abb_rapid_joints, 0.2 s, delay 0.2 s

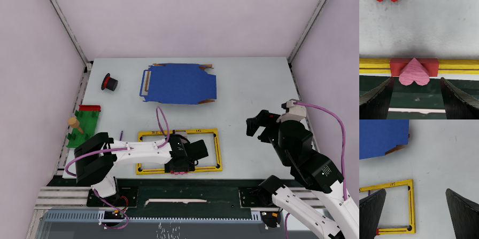R joints 35 30 52 -45 28 31, 199 -244 277, 94 9 -34, -3 -95 -31, 83. L joints -72 95 61 -50 -18 -73, 112 35 48, 31 1 -95, 4 -100 0, 65. Camera -163 11 941, 49 3 -87, 0 -100 -3
T_ROB_R: MoveAbsJ [34.9,29.9,51.9,-44.8,27.8,30.9], vmax, fine, tool0;
T_ROB_R: g_MoveTo 82.6;
T_ROB_L: MoveAbsJ [-71.7,95.1,61.1,-50.2,-18.0,-73.0], vmax, fine, tool0;
T_ROB_L: g_MoveTo 64.7;

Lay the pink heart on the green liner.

T_ROB_L: MoveAbsJ [-71.7,95.3,59.6,-49.3,-18.0,-72.9], vmax, fine, tool0;
T_ROB_L: g_MoveTo 64.5;
